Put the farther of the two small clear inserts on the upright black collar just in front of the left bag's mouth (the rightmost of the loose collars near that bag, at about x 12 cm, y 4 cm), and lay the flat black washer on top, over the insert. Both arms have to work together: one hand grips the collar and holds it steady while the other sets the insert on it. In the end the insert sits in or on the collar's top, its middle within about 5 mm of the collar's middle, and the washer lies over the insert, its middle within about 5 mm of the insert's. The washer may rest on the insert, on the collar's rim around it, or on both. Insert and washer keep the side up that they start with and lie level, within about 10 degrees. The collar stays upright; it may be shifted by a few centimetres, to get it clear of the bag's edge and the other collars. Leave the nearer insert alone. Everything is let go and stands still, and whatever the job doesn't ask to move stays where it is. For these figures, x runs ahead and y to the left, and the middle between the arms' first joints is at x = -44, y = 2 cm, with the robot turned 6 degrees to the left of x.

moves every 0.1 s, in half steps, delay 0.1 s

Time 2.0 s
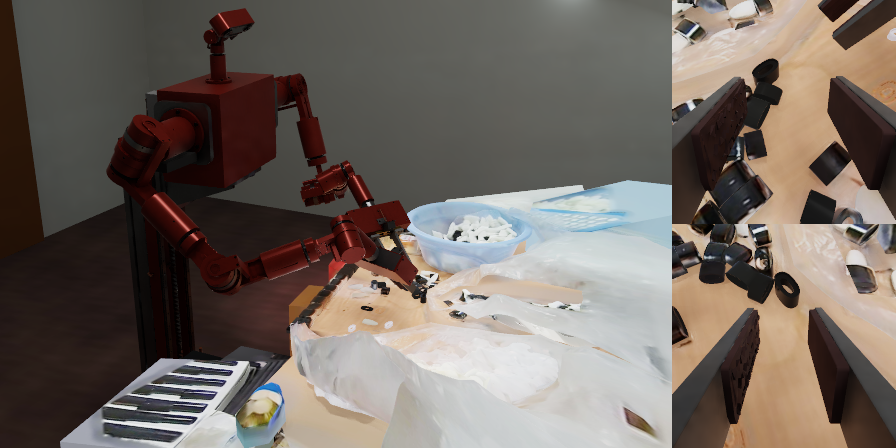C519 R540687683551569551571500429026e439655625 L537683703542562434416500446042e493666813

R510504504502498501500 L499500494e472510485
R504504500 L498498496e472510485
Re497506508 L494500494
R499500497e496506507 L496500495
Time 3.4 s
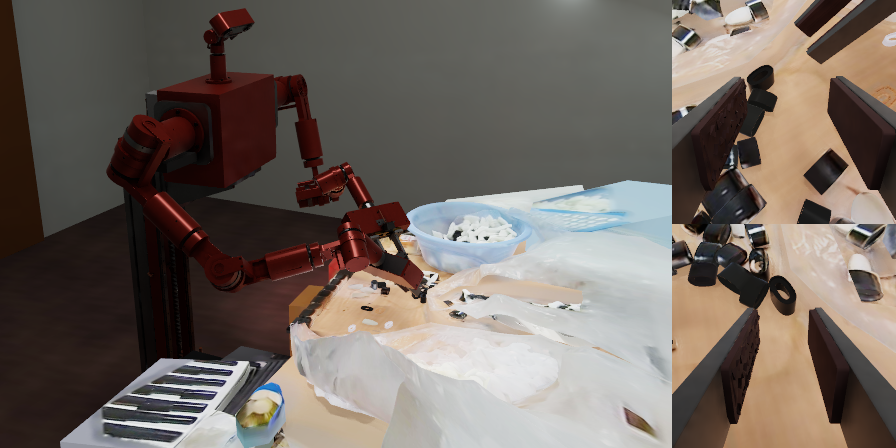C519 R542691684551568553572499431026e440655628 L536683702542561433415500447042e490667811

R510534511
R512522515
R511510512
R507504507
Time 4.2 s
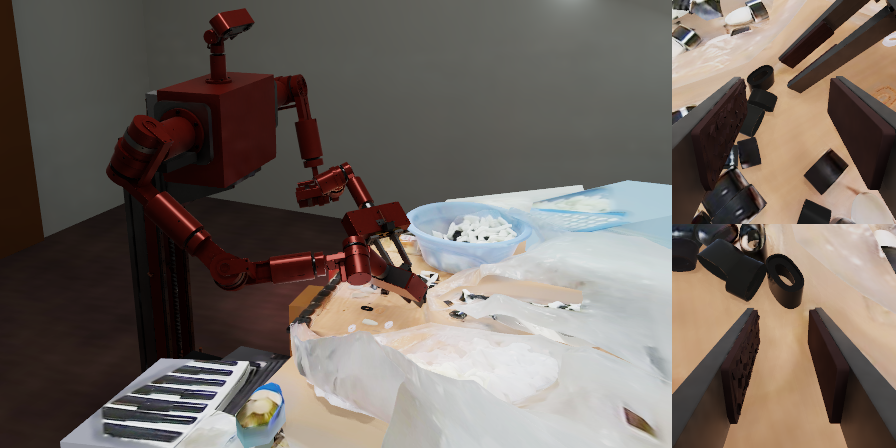C519 R545699687550568553572500431026e441656632 L536683702542561433415500447042e490667811

hold
R507498504
R513496510
R515498514
R513502513
R510502511
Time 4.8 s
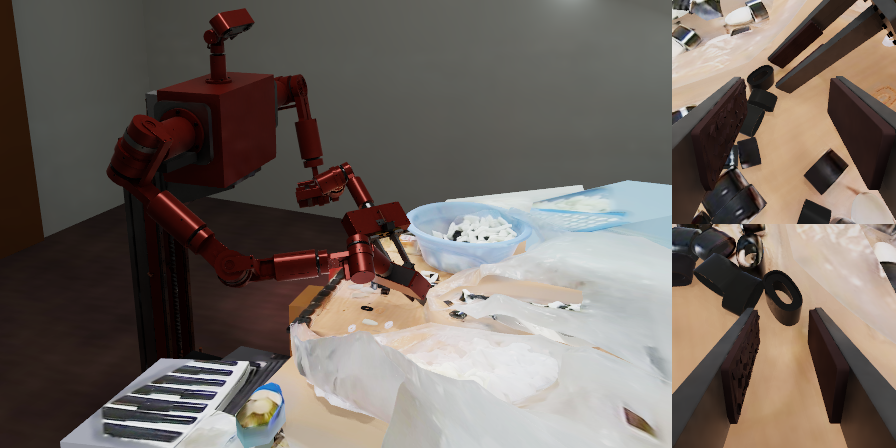C519 R547698689550568553572501431026e443655634 L536683702542561433415500447042e490667811

R507500507
R503500502500500500484
R500502500500500500484
R500500500498500499493
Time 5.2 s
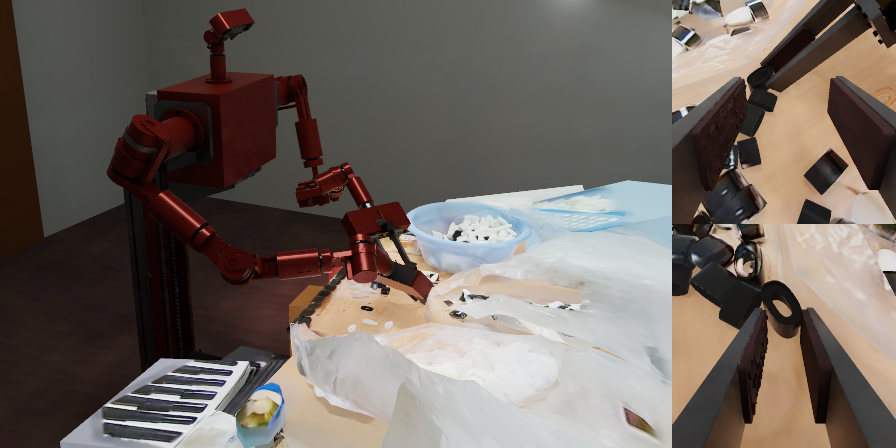C519 R548698690550568553572500431017e444654635 L536683702542561433415500447042e490667811

R500500500500500500493
R500502500500500500493
hold
hold
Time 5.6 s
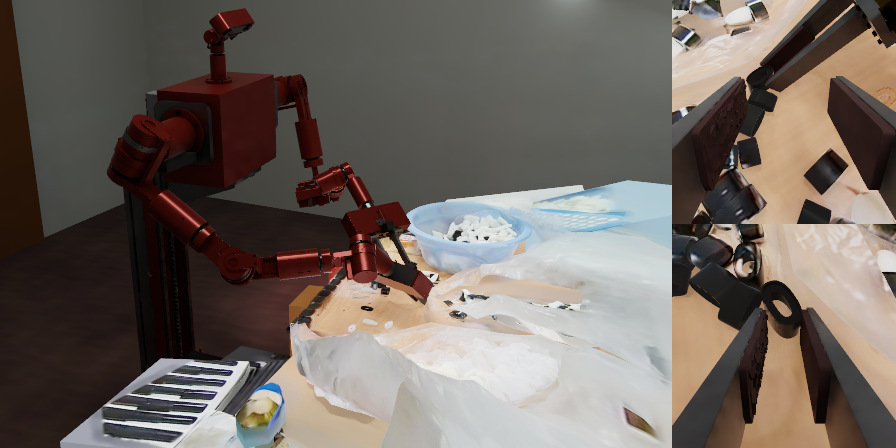C519 R548698690551568553572500431017e443655635 L536683702542561433415500447042e490667811

hold
R493498496500510500490
R487496490500518500490
R477500484500530500490
R468498480500542500490
R466502483498540499490
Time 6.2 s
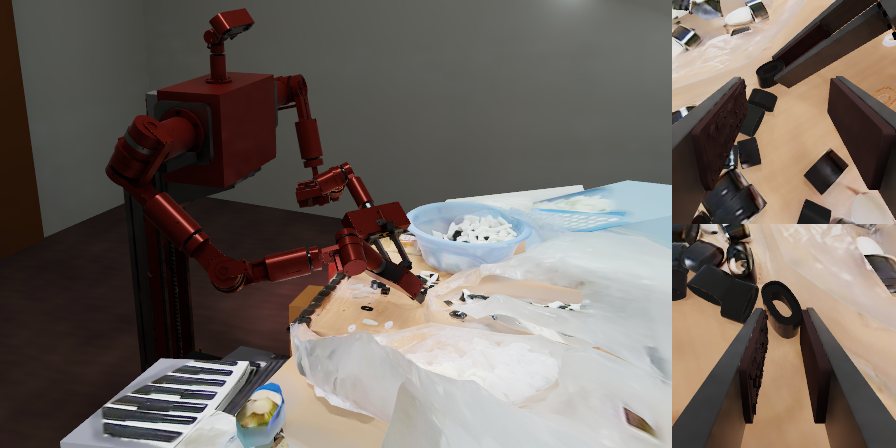C519 R545697688559568543558501419017e438659634 L536683702542561433415500447042e490667811

R471504487498536499490
R477504491499526502490
R483502494500518500490
R490504496498510499490
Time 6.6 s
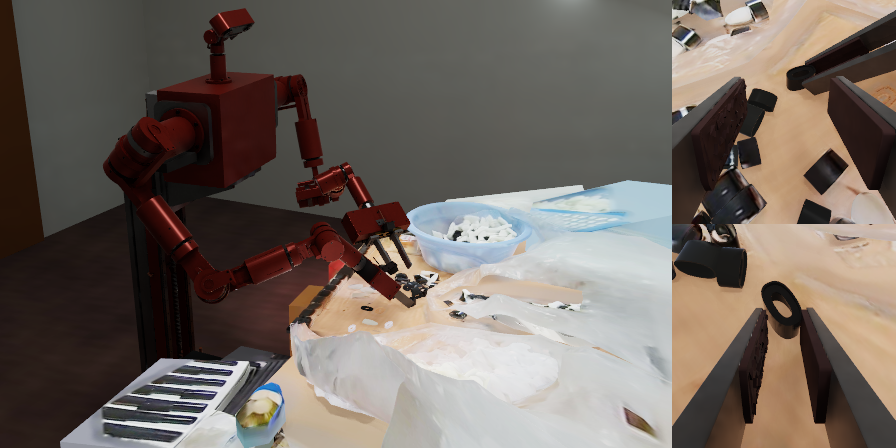C519 R540698685568568527537500407017e429665636 L536683702542561433415500447042e490667811

R496506500500504500490
R499504502
hold
R500502500500500500514
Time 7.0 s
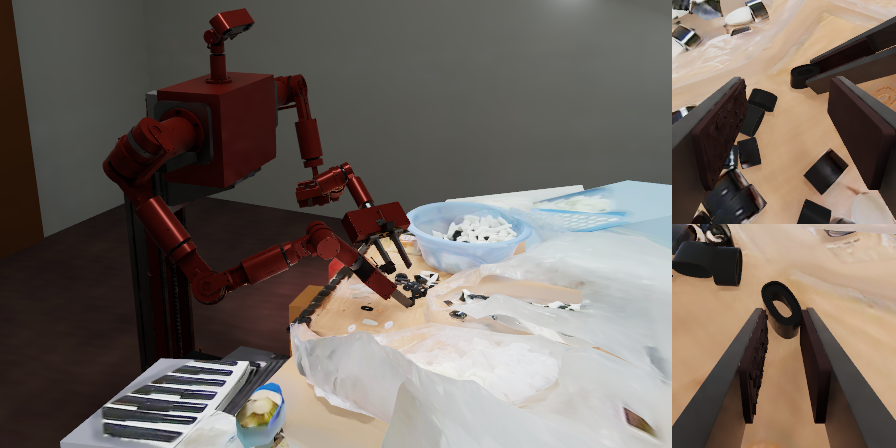C519 R539698685569568525534500406017e428666637 L536683702542561433415500447042e490667811

R500500500500500500511
hold
hold
hold
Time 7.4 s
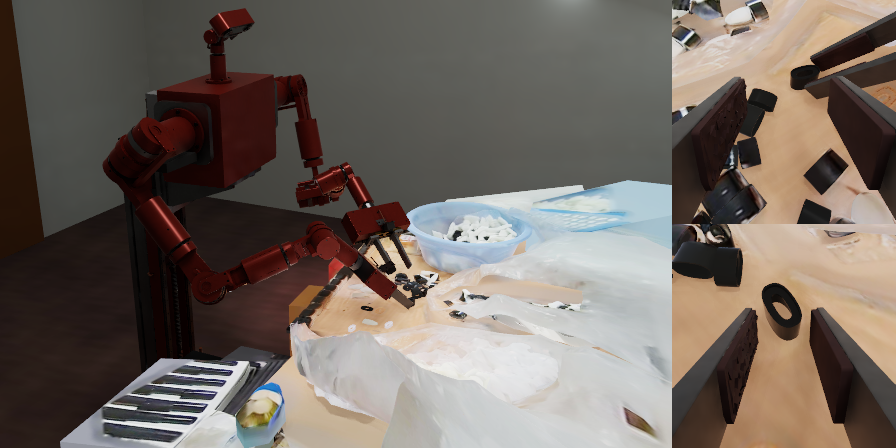C519 R539698685569568525534500406028e428666637 L536683702542561433415500447042e489668811

hold
R490488496
R483476494500498500500
R472472466497480501500 L502506489497496498500
R464470437495464504500 L503510480493490496500e459512482
R467482416497456505500 L506520459491484492500e437514465
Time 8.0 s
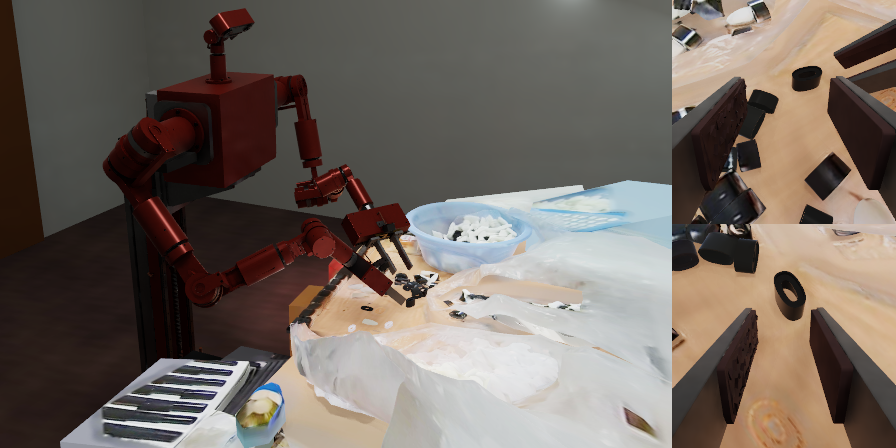C519 R533694681565569532545499411028e426665631 L537684701545560433417501445042e487668810

R472494412497452505500 L509530440486478489500
R477500420499460506495 L507530443486480489495
R482498437500466504495 L505526451489484491495
R489506458499478502500 L503522469492490495500
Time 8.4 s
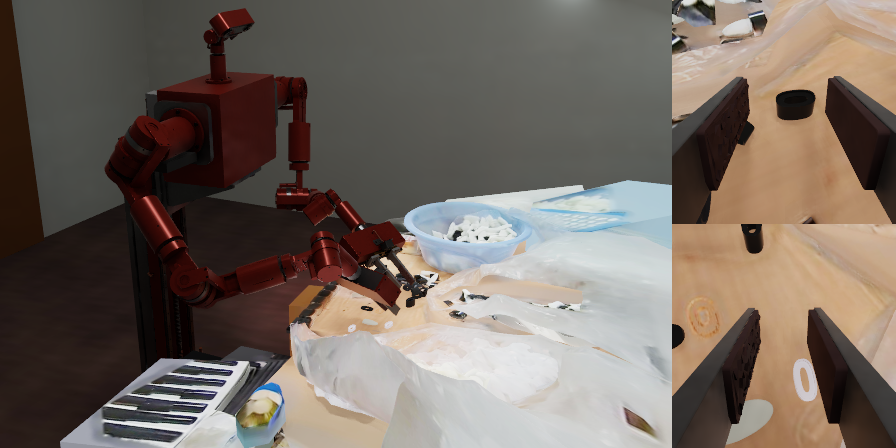C519 R528693664549572549571499430024e427658615 L539690690558550436426501433039e475670802

R494512475499488502500 L501518484497496498500e506496494
R496512488499494502500 L501514494e518498504
R499510497 L503508499
R500506500 L502504501
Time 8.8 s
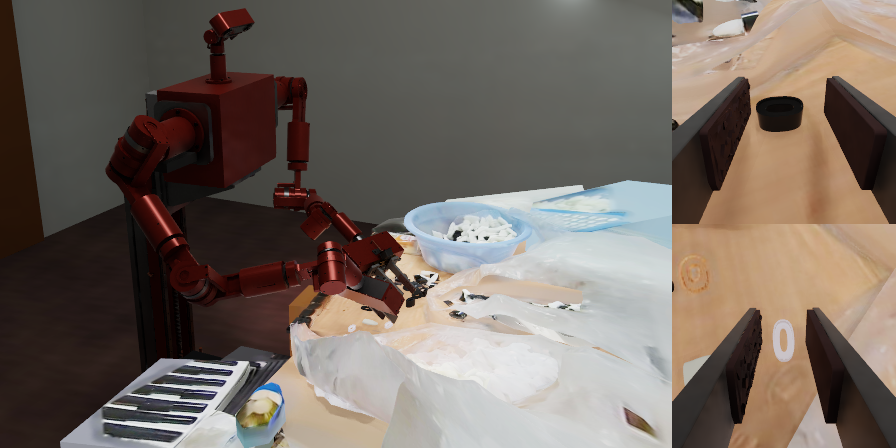C519 R527695659544573552577500436023e428655612 L539693686561547436428500431039e473669799

hold
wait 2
R502508504 L503508499
R503518507 L507516497
R502516508 L507518497
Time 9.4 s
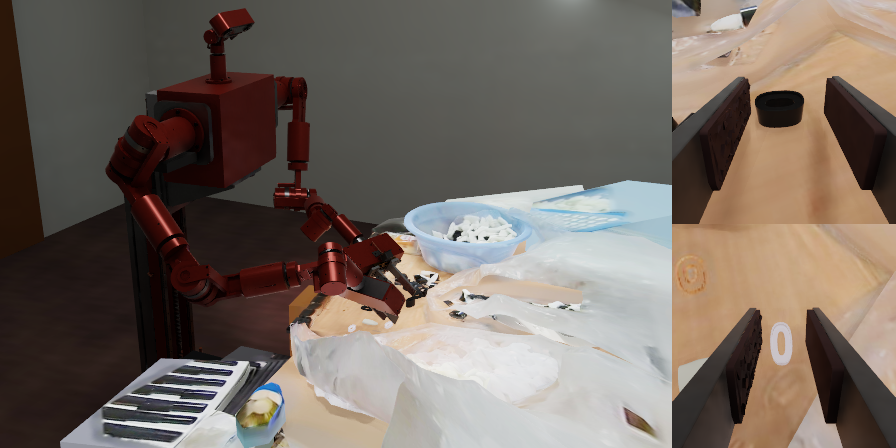C519 R527696660544573552577499436023e428656613 L539695686561547436428500431038e474669800

R501510506 L506516499
R501506503501500498486 L503512499
R500502500500500500486 L503508499
R498502499500500500495 L503502499500500500486e512498503
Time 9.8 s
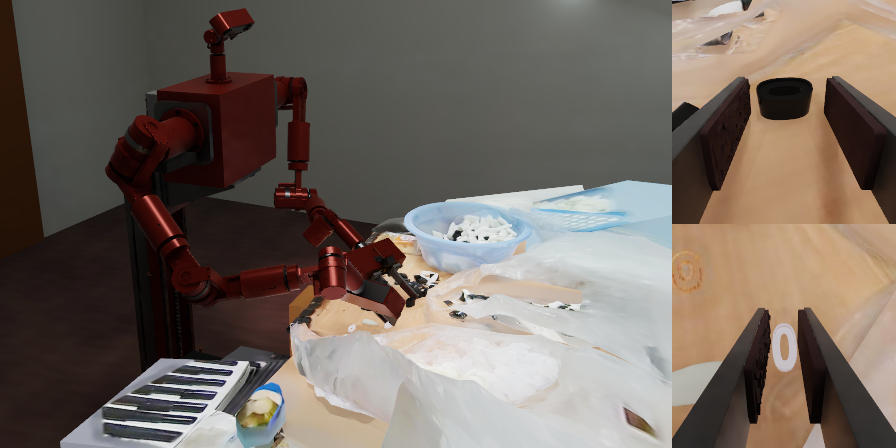C519 R527698661544573552577499436014e428656614 L540698686561547436428500431038e474669800

L500502500500500500486e512498503
L500500500501500498494
hold
R500500500500500500505
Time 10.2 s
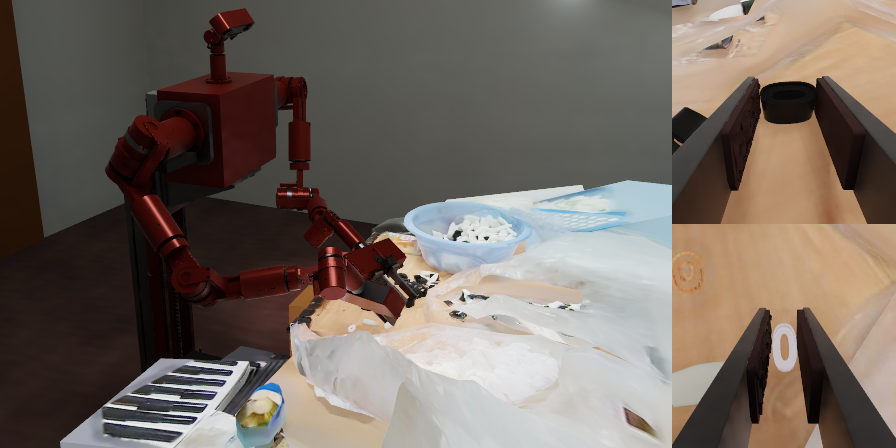C519 R527698661544573552577499436013e428656614 L541697686561547436428500431028e476669800

hold
L500500500500500500506
R500486500
R500474500
R511458516500502500500
R519444533
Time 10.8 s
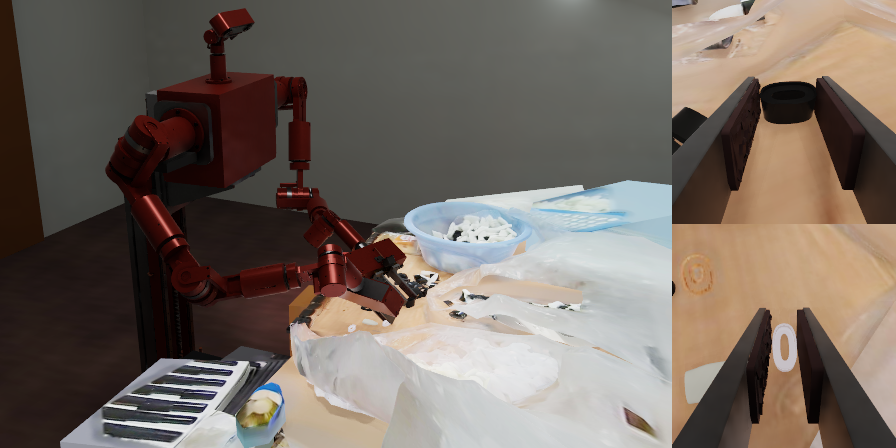C519 R527696662544573552577500436013e429656614 L541697686561547436428500431028e476669800

R535456562500504500500
R546474585500506500500
R543482586
R539486574498502499500
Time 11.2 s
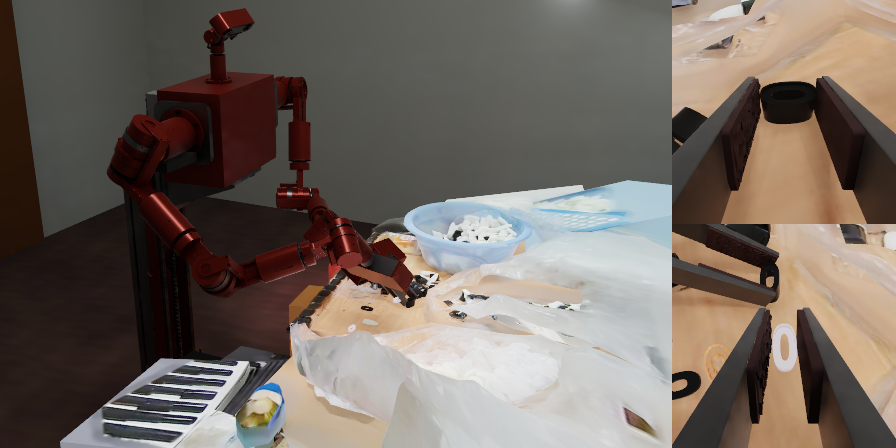C519 R534688675546573551574500433013e437653620 L541697686561547436428500431028e476669800

R533488561498504499500e533496553
R527490552e525500551
R518502532
R510510518
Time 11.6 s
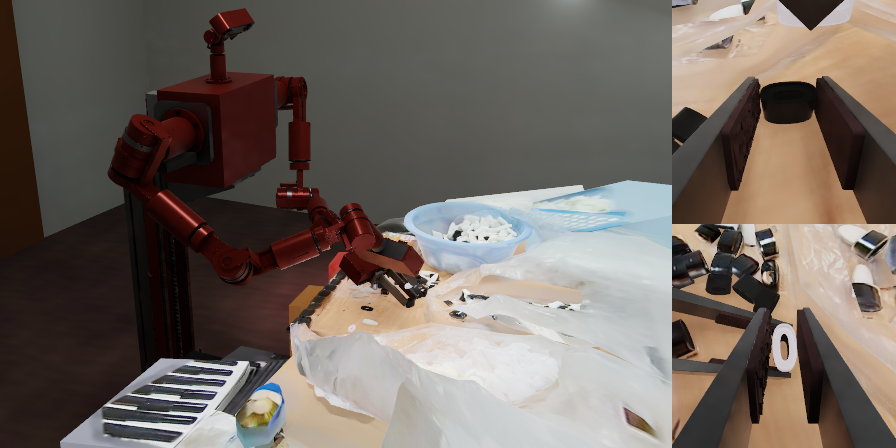C519 R541685687547573550573499432013e444652629 L541697686561547436428500431028e476669800

R504510509
R500510500
R500506500
hold
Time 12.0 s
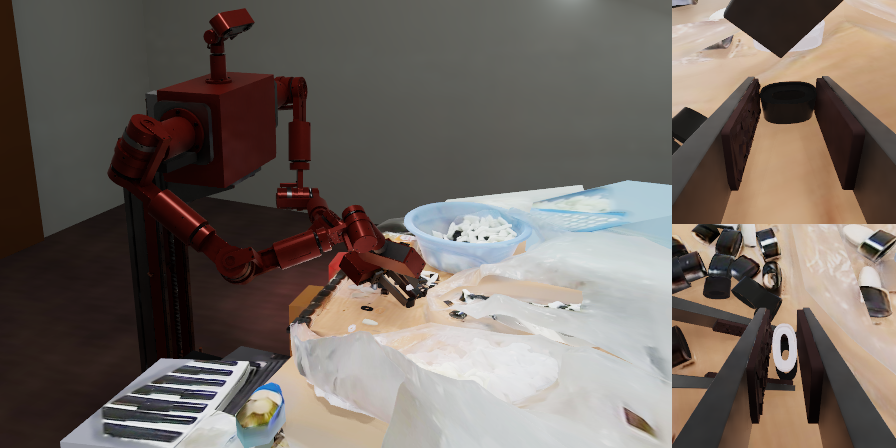C519 R542687688547573549573499432013e445652631 L541697686561547436428500431028e476669800

hold
hold
R500512500
R498522499
R498526499
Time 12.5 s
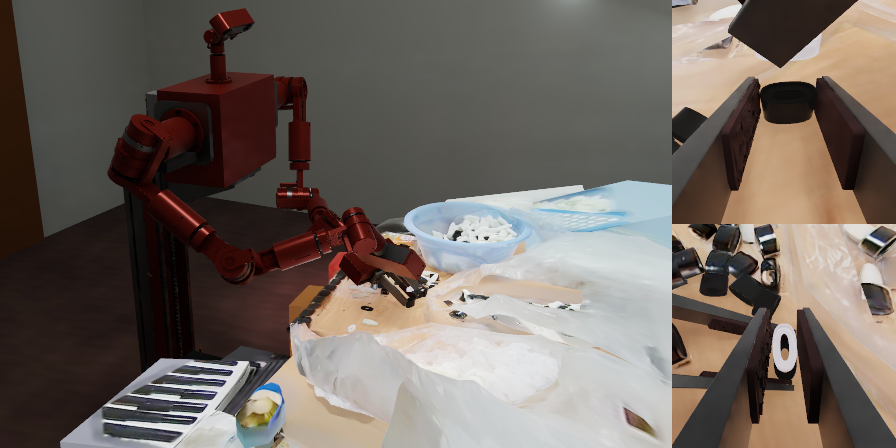C519 R542689688548573549573499432013e444653631 L541697686561547436428500431028e476669800

R500524500
R500518500
R499510502
R500504500
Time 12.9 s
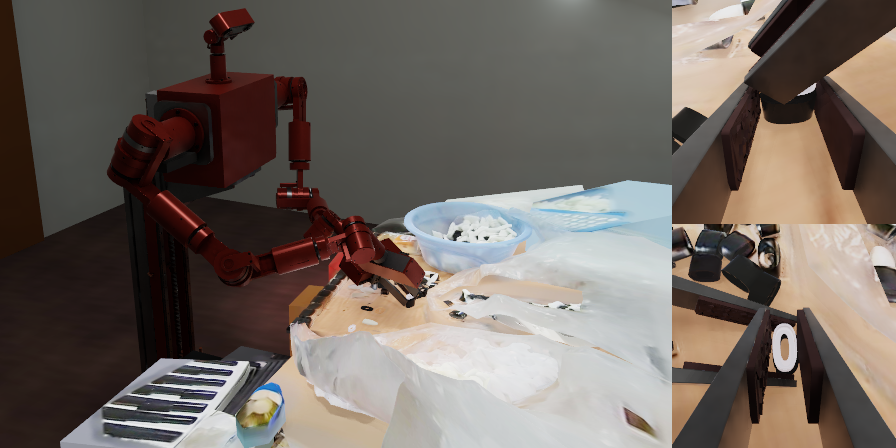C519 R542693688547573549573499432013e443654632 L541697686561547436428500431028e476669800

Re496506510
Re496506510
hold
hold
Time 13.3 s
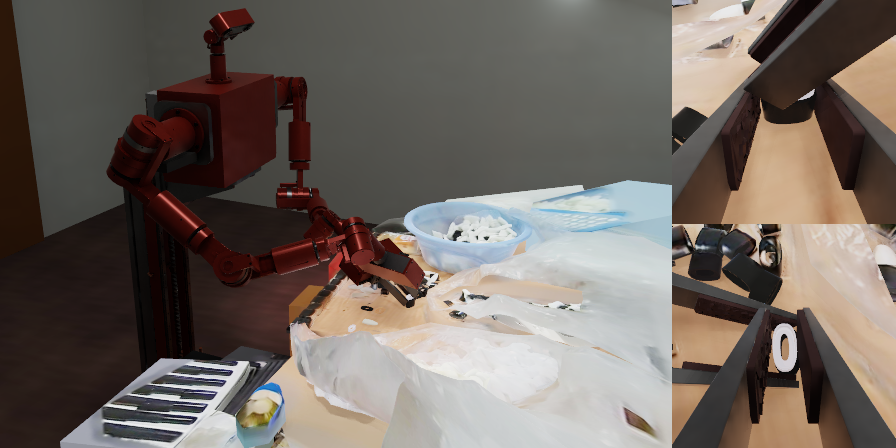C519 R542693688547573549573499432013e443655633 L541697686561547436428500431028e476669800

hold
R500504500
R501506498
R499504497500502500514
R500502500500502500508
hold
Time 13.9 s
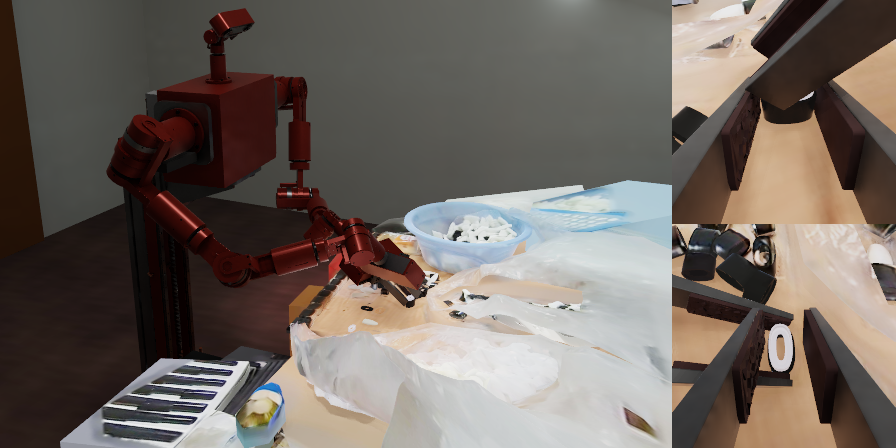C519 R543693687549573549572498431021e443655633 L541697686562547436428500430028e476669800

hold
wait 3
R498498499
R498496499
R500488500
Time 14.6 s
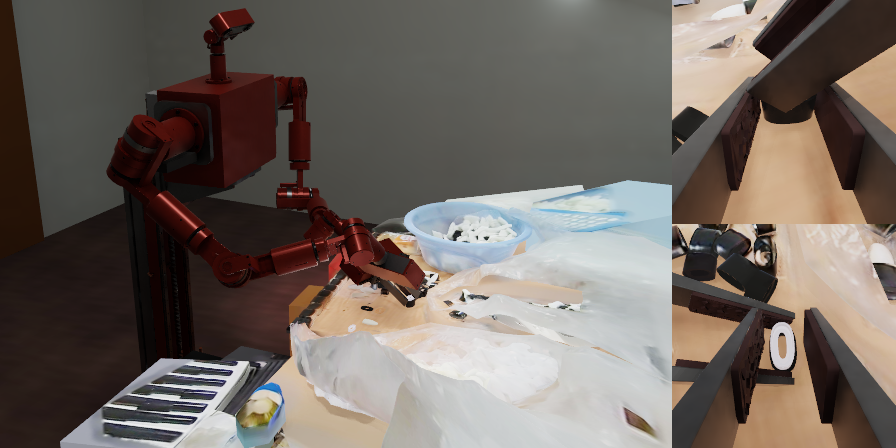C519 R543693687548573549572499431021e443655633 L541697686562547437428500430028e476669800

R500480500
R500474500 L500500500500500500514
R503472499 L500500500500498500508
R503476499 L495488504
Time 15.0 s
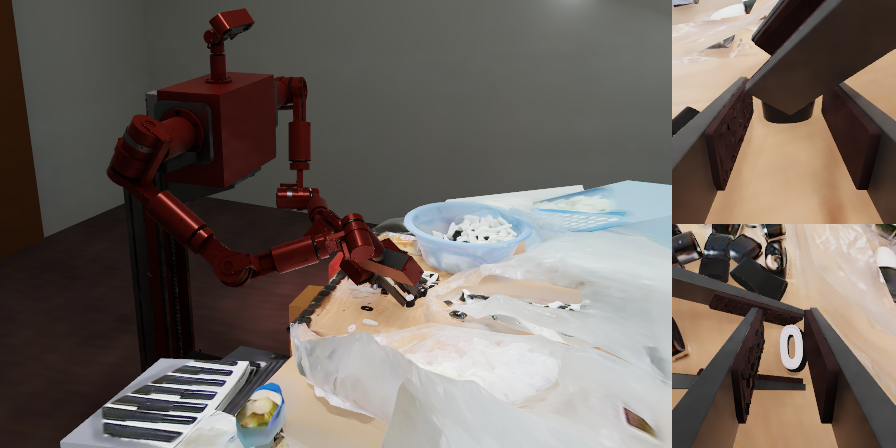C519 R541691688547573549573500431021e443654633 L541698686562547437428501430037e476669800

R501478498e505498510 L491480511
R499484497499508502500e499504513 L489464533504506505500
R498488499501516503500 L487454555511512509500
R483496497500530504500 L488448577517516515500
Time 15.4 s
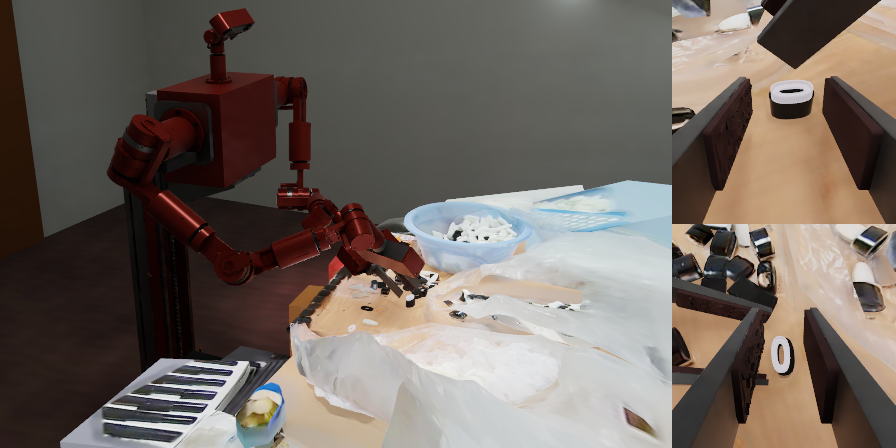C519 R542686687549574547569500428021e444654634 L539691691559550436426501433037e478669803

R472502492497544508500 L489446590523520519500
R461508487498554511500 L495454577518518516500
R455508486498560511500 L496464556514514511500
R450510486496562510505 L497478538510508506504e518492502
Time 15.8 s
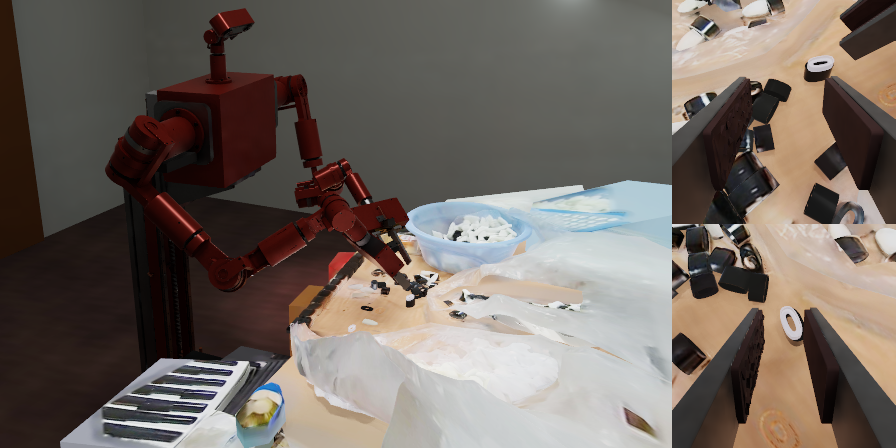C519 R535687685557577527539503408021e439659638 L537681707544565438418501443037e489667811

R452508487498564511505 L500482523506504506500e503496495
R452508487498562511500 L498492515504502505500
R452508489498560511500 L501492510
R456508491498554511500 L501498506
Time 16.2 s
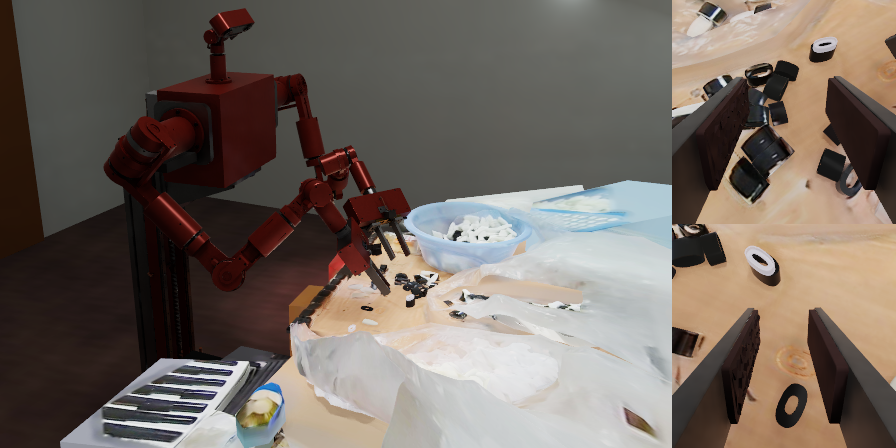C519 R525689681556583499492504400025e437663650 L536679712539569439416500446040e492666811

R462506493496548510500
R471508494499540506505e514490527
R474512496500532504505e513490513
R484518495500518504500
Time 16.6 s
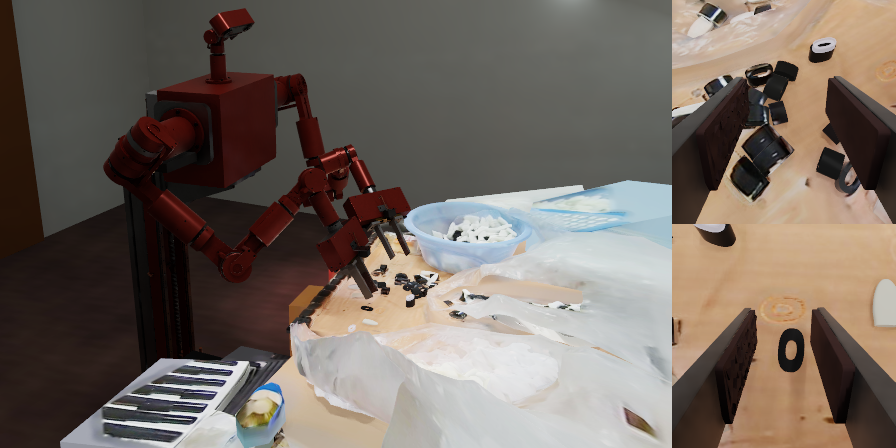C519 R516691681547586481460502409029e438662659 L536678712539569439416500446040e492666811

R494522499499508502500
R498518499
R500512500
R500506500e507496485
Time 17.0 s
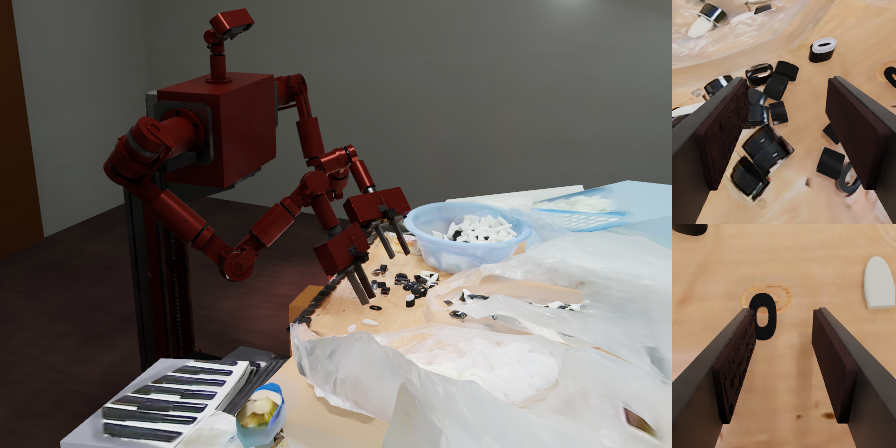C519 R515695680545586477454500411030e438662660 L536678712539569439416500446040e492666811

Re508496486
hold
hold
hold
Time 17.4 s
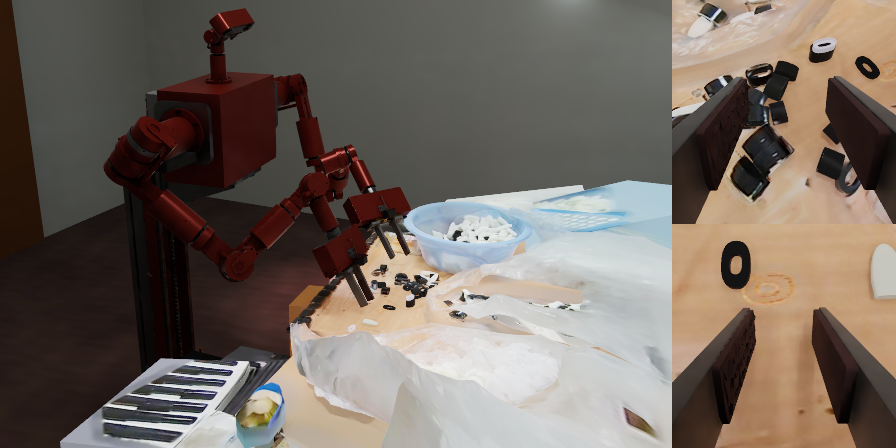C519 R514696681545587477454500411030e438662658 L536678712539569439416500446040e492666811

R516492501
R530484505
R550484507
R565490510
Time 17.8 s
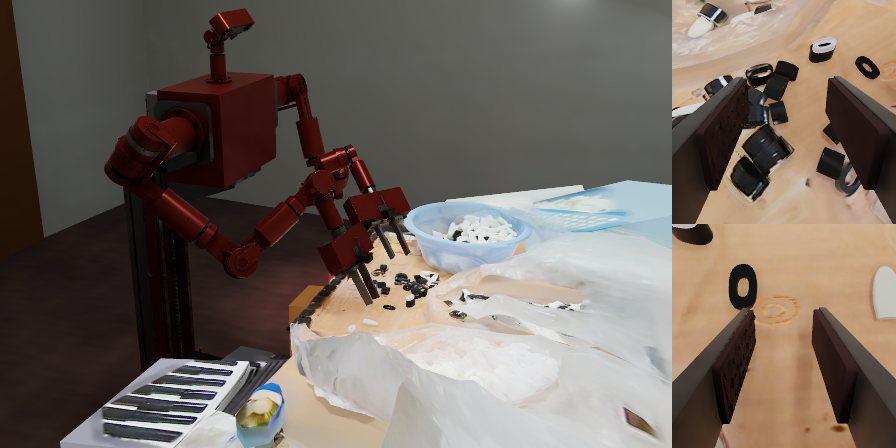C519 R519694680545586476453500411030e441659659 L536678712539569439416500446040e492666811

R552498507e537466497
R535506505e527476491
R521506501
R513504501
